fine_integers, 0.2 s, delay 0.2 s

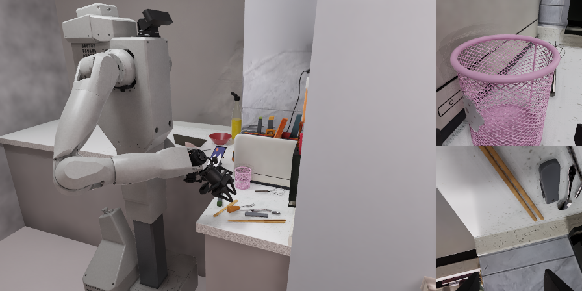R 516 -147 124, 67 12 -73, 7 97 23, 44. L 421 149 57, 93 36 -8, 36 -93 1, 89. Camera 803 -1135 717, -31 89 -34, 94 33 0
51607,-14736,12445,1902,23938,2467,4408,42125,14892,5678,-21034,-4001,-19475,8933

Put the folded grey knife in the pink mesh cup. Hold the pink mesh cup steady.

56027,-9010,9909,-1368,26249,1157,4432,42162,14869,5724,-21015,-3969,-19499,8933
